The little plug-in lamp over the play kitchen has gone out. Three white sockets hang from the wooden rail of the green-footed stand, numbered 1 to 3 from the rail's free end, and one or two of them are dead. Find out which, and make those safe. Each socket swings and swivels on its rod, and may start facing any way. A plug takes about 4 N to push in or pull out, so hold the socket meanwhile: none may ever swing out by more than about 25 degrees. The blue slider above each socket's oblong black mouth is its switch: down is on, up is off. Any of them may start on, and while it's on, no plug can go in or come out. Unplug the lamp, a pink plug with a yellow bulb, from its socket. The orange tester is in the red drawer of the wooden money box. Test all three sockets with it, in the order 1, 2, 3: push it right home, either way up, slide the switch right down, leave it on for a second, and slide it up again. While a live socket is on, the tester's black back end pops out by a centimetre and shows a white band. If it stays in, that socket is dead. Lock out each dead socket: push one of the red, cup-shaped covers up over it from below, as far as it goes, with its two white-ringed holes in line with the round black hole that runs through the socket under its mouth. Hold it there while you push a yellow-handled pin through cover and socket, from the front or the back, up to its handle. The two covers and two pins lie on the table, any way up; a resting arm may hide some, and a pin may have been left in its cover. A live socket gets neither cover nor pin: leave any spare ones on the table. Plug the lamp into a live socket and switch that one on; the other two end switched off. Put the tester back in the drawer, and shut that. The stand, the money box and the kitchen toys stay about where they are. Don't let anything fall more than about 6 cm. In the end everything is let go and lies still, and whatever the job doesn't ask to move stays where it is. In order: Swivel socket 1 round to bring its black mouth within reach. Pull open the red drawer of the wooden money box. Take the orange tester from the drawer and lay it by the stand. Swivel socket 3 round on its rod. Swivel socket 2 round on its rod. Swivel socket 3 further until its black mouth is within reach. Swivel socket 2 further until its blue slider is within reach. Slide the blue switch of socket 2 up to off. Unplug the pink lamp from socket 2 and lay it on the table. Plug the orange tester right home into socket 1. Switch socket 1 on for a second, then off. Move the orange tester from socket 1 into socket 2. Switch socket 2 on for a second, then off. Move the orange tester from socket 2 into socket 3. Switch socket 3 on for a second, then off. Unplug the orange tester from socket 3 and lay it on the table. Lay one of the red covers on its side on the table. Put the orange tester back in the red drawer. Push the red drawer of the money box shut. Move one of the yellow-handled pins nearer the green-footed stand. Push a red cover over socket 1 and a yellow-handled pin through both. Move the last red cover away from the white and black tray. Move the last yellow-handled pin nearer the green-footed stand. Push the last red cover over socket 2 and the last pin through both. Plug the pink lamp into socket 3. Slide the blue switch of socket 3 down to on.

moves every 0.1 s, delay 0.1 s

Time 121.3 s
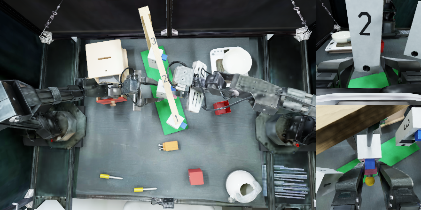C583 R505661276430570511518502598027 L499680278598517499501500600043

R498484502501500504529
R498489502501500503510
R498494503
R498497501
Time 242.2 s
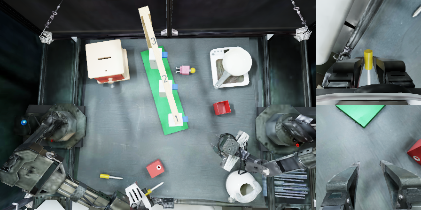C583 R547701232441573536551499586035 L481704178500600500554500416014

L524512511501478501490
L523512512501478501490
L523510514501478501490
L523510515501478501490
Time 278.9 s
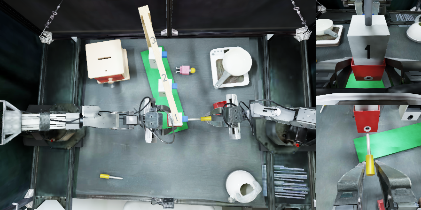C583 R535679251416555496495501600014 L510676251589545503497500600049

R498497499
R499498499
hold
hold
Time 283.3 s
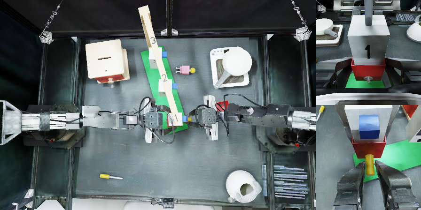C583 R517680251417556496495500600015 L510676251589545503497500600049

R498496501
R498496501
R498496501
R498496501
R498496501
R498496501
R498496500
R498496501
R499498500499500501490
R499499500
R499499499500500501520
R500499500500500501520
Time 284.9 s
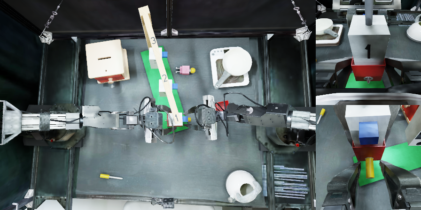C583 R515679251416554496495500600033 L510676251589545503497500600049

R503502499
R503502500 L500502500
R503503500 L500504500
R512501500 L500504500
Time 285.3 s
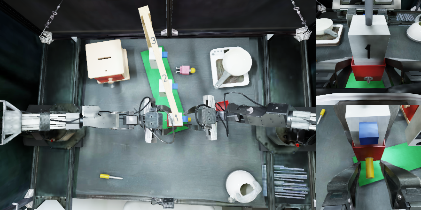C583 R516679251416554496495500600033 L510676251589545503497500600049

R521498501 L500503500
R531499505500499497532 L499504500500500501516
R536504507501498493532 L499503500500500501516
R539509511503495490520 L494515500500500505511
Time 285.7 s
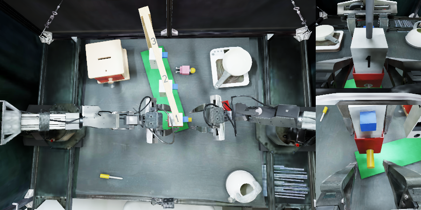C583 R525678251417556494495504600061 L513667251593536503497500600063

R540513514505493487500 L489534500500500510500
R536514514505494488500 L489533500500500510500
R536515515505494487500 L481526499500500508500
R537515515503494487500 L474517499500500505500
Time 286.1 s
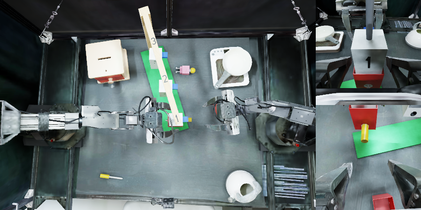C583 R538682255426567490487500599064 L510674251591542503497500600064

R538515516502495486500 L472507499
R538515516502496486500 L467502497499500503500
R538515515501495486500 L462502493497500505500
R538516515501495486500 L460504491496500507500
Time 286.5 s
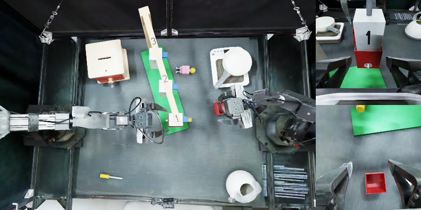C583 R551686260439578487480500598064 L499675251589546503497501600064

R532520514501496488500 L462509483495501510500
R526524512501496490500 L464512476494502513500
R522527510501497490500 L467514474494502514500
R514519506500499493500 L468515471494502514479
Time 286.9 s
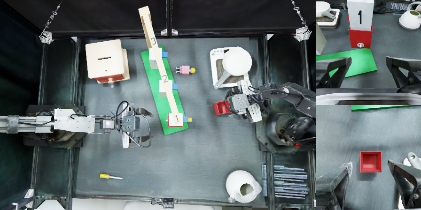C583 R560692264448584486474500597064 L489677245584555498497507600064

R506510502499500497500 L469516470495502515479
R502505501 L472515472498504514488
R501504501 L472515472500505515500
R501503500 L471516471498505516500
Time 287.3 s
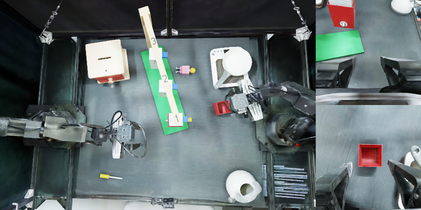C583 R562694265452586486473501596064 L479680235574567492499513599043

R501503500 L475514474498504514500
R500502500 L476511473498504514500
R500502501 L476510471498504516500
L480508476499504513500
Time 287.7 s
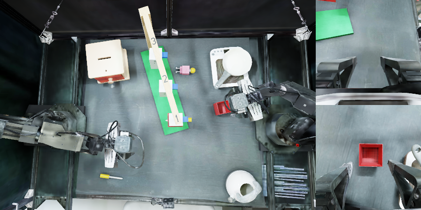C583 R563695264452586485474502596064 L469685225560579487501516599043

L479509475500504514500
L477511473500504517500
L482509478501503514500
L480509477502504515500
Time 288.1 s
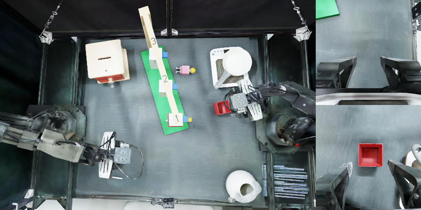C583 R563695265452586485474502597064 L461688216545588484504517599043

L477511474502504517500
L483509480502503513500
L482508478503504514500
L478510476504504517500
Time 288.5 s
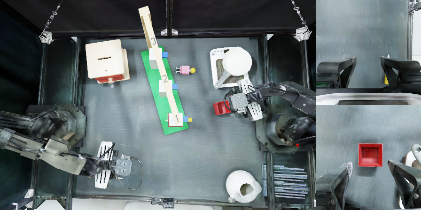C583 R563695265452586485474502597064 L454691208528595484506515599043

L473512471506505520500
L473511470507505520500
L483507481505503513500
L484507484505503512500
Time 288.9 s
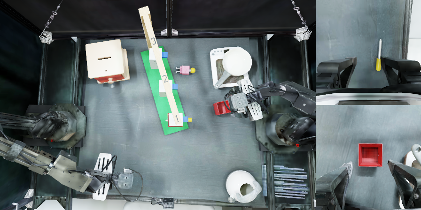C583 R563695265452586485474502597064 L445694198506599489510510599043

L485507485506502512500
L484508484506502512500
L489505489505502508500
L492506492504501507500
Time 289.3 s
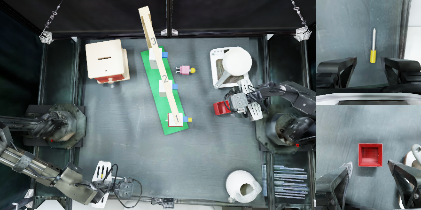C583 R563695265452586485474502597064 L440696194494600495511506599043

L492508494504501506500
L492509494504500506500
L493507494504500505500
L494506495504501505500
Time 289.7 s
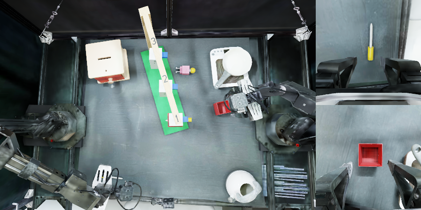C583 R563695265452586485474502597064 L438699192488599499512503599043

L494506496504501505500
L494506496504501505500
L495505497503500504500
L497503498502500503500
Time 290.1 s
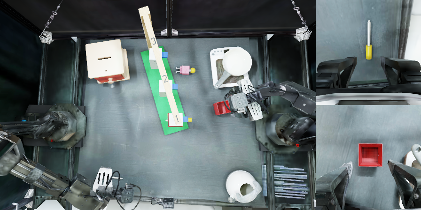C583 R563695265452586485474502597064 L437700191484599502513500599043

L498501499
hold
hold
hold
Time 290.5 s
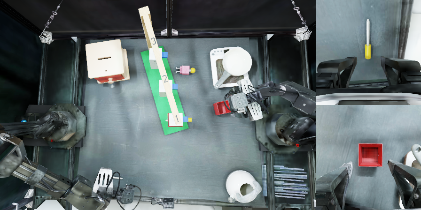C583 R563695265452586485474502597064 L436701190482598503513500599043

hold
hold
hold
hold
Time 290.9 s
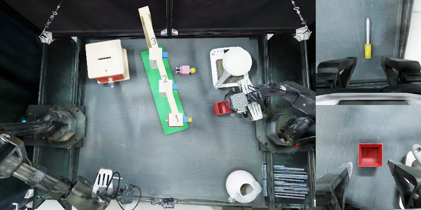C583 R563695265452586485474502597064 L436701190482598503513499599043

R495513499500502499500 L497513503
R490526497500505500500 L492526505
R487534495500503500500 L491533506
R487535494 L491532505
R492523496 L492525504
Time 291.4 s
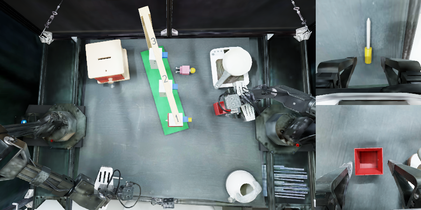C583 R559703265451586488478501597064 L435708191482598503512499599043

R497511496 L493520503
R500503496499500499475 L494512503
R501502496500499499475 L496507503
R501501496500499499485 L496504504
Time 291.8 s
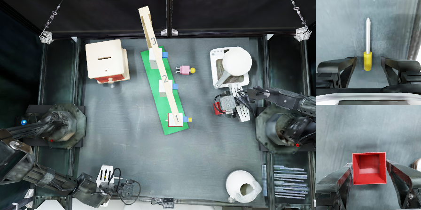C583 R558707265451587488479502598053 L434714190482598503512499599043

R501501496500499499488 L497503504
R501501497500499500488 L497502504
R501501498500499500488 L496502504
R501501499 L497502503500500500460
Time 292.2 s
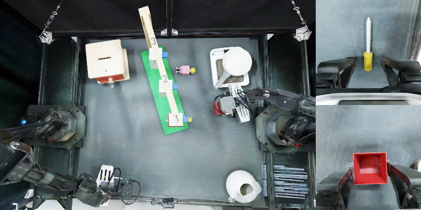C583 R557707264452587488479501598052 L433714191482598503512499599043

L499501502500500500460
L500500501500500500472
L500499500500500500487
L500499500500500500487
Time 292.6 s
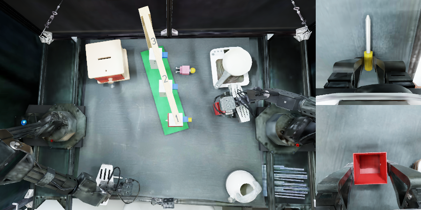C583 R557707264452587488478501598052 L433715191482598503513499599014

L500499500500500500487
R501492500
R501484500
R495478489
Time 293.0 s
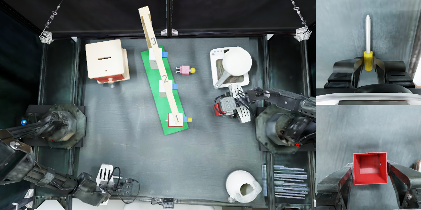C583 R558707263453587487478502597052 L433715191482598503513499599014

R488475479
R484475474
R481480473502498502490
R478484472502498502490
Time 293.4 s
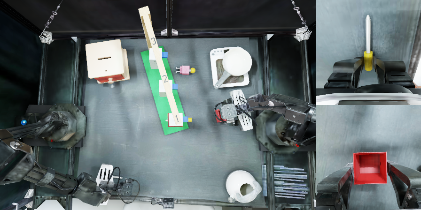C583 R557700253454588486478504598052 L433715191481598504513499599014

R474486469502498503490
R471489468502497503490 L500493500
R469490469502497503490 L501486499
R468491470502497503490 L501482499
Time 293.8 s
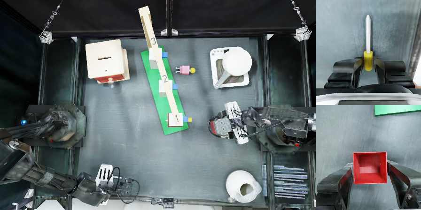C583 R550699241455588486476503597052 L432713192481598504513499599014

R476492481502498503490 L503487498
R475492481501497503490 L504490498499504499490
R471492478500498503490 L505491497499508499490
R466492470500497504490 L505491497499511499490
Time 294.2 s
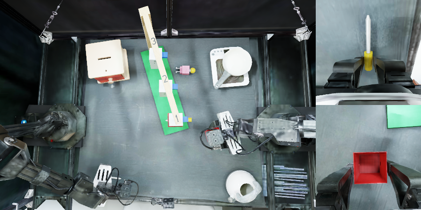C583 R544699233457589485473503596052 L433709192481598505517499598014

R473492478500497504490 L504493496499508499490
R472492480501497504490 L504495496499509499490
R467492478500497504490 L505495496499512499490
R463492470500495504490 L506496495499514499490
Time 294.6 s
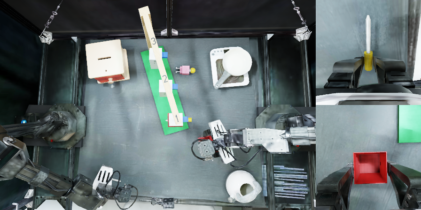C583 R537699225457589484468502595052 L433708192482598506530499596014

R472491479500497504490 L505497495500509499490
R470492481500497504490 L505499496500509499490
R464492480499496504490 L505500496500511500490
R458492475499495504490 L505500496500514500490
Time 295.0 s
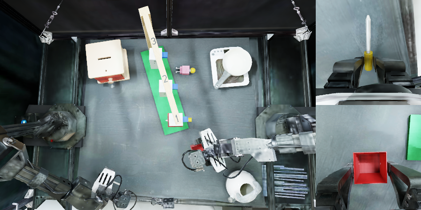C583 R530700219458589482464501593052 L434706192484598508540499592014

R470491481499496504490 L504500497500509500490
R469491483499496504490 L504500496500509500490
R462492483499494504490 L505500496500511500490
R455492480499493504490 L506500496501514500490
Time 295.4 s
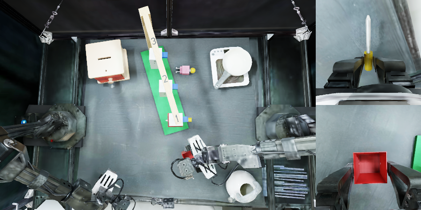C583 R521701212459589480458501591052 L435706191484598510552500585014

R452491481498493504490 L506500495500514500490
R451491484498492503490 L506500495500514500490
R451491486499492503490 L506500496500514500490
R464489493499496504490 L504500496500509500490
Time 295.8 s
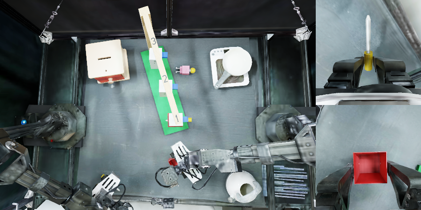C583 R508703206463589475448502585052 L437705191486598512566500575014

R463488495498496505490 L504501496500509500490
R457489494498494504490 L505500496500512500490
R453489495498493504490 L506500496500513500490
R464488497499495504490 L504500496500509500490
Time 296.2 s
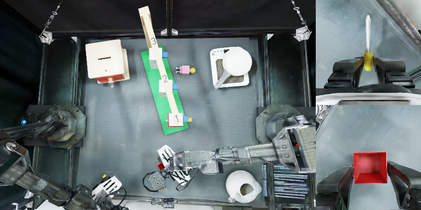C583 R496705202466589470439503579052 L438705190488598514577500564014

R470491498499497505490 L505501496500508499490
R473494497498497505490 L505501496500509500490
R474494499498498505490 L505501495500509500490
R476492500498499504490 L504501496500508500490
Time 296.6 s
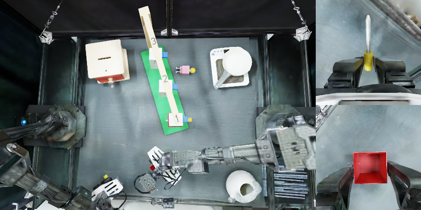C583 R489707200467589467434503575052 L439705190489598516583500556014

R480494501499500503490 L503501497500506500490
R484495502500500503490 L503501496500505500490
R489497502 L505500495500511499490
R492500503 L507500495500517500490
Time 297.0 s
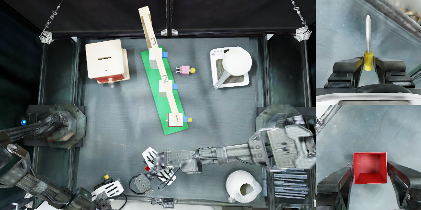C583 R486707199466588466433503574052 L440704190490598516587500550014

R494503503 L508499494500521500490
R494504503 L508499494500521500490
R495504504 L506500495500513499490
R497504504 L503501496500505500490
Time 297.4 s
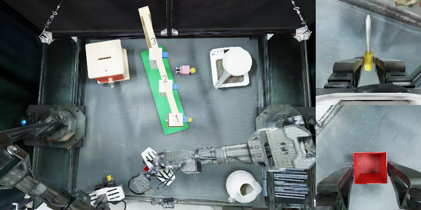C583 R484707199465587466433502574052 L442704189495598518596500526014

R497504504 L502501496
R497504504 L502501496
R498503504 L502502497
R498503504 L502501496
